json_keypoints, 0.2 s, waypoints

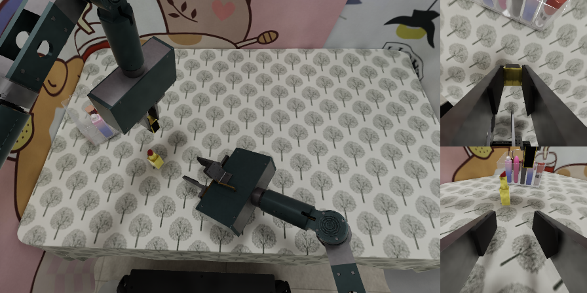R 428 -21 44, 45 79 -42, 87 -50 0, 45. L 519 81 112, 7 14 -99, 87 -50 -1, 20. Camera 237 -92 527, 47 4 -88, 4 -100 -2
{"right": {"points": [373.9, -115.4, 94.0, 400.5, -4.7, 44.1, 456.4, -37.0, 44.1]}, "left": {"points": [510.5, 64.1, 230.2, 536.9, 71.3, 111.6, 502.1, 91.1, 111.9]}}

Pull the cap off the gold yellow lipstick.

{"right": {"points": [373.9, -115.3, 94.0, 400.4, -4.6, 44.1, 456.6, -37.1, 44.1]}, "left": {"points": [511.6, 63.7, 212.0, 529.7, 76.0, 93.6, 512.4, 85.9, 93.6]}}
